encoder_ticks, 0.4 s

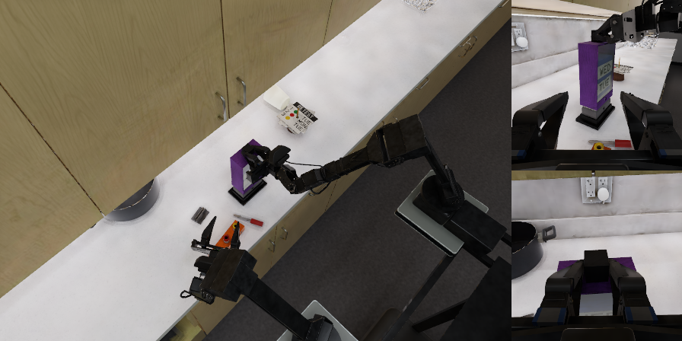R joints 46 36 9 65 -54 -41, 516 10 249, 98 -5 -18, -5 -100 0, 27. L joints 18 42 34 77 -94 -12, 404 213 196, 51 -86 11, -86 -51 0, 64. Camera 29 487 1264, 35 -37 -86, -71 -70 1
2573,2452,2146,2786,1431,1582,27,2257,2524,2431,2922,974,1906,64

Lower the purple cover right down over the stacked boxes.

2575,2452,2145,2785,1433,1583,16,2257,2524,2431,2922,974,1906,65
